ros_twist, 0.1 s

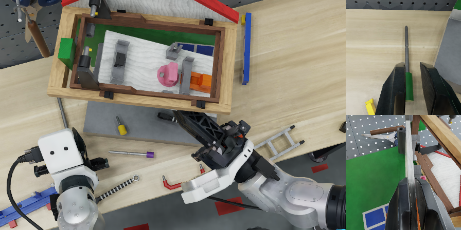R 281 8 187, 75 59 29, -11 -32 94, 7. L 323 186 41, 86 6 -50, 7 -100 0, 16. Camera 116 59 791, 26 -6 -96, -24 -97 0

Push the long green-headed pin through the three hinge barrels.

right_twist: {linear: {x: 0.000, y: 0.000, z: 0.000}, angular: {x: 0.00, y: 0.00, z: 0.00}}
right_gripper: {position: 0.000}
left_twist: {linear: {x: 0.068, y: 0.002, z: -0.041}, angular: {x: 0.00, y: 0.00, z: 0.00}}
left_gripper: {position: 0.015}
